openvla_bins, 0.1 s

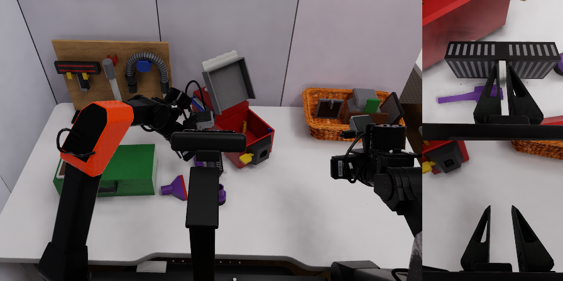R 308 47 868, -10 -17 98, 99 -10 9, 23. L -13 37 1072, 71 45 53, 8 71 -70, 7. Camera 859, 0 -70 -71

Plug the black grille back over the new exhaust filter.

128 128 128 128 128 128 66 128 128 128 128 128 128 0
